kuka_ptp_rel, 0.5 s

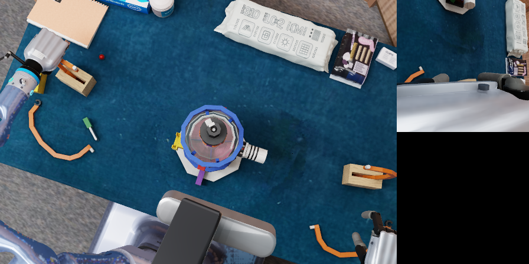R joints -30 -54 46 -116 -107 58 11, 308 -385 284, 39 51 -76, 88 2 47, 40, tips -23 76 135, -29 134 134, -29 84 76, -47 87 73, -63 88 64. L joints -25 -54 -21 -84 71 31 26, 457 483 162, 0 0 -100, 98 -20 0, 26, tips 32 85 133, 37 130 131, 36 85 76, 53 87 71, 71 91 66. Camera 214 -22 1363, 16 6 -99, 35 -94 0

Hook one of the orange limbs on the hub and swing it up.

R: GRIP(48.0)
L: PTP_REL {A1 -0.05, A2 -0.32, A3 0.08, A4 0.31, A5 0.04, A6 0.13, A7 0.05}
L: GRIP(23.7)
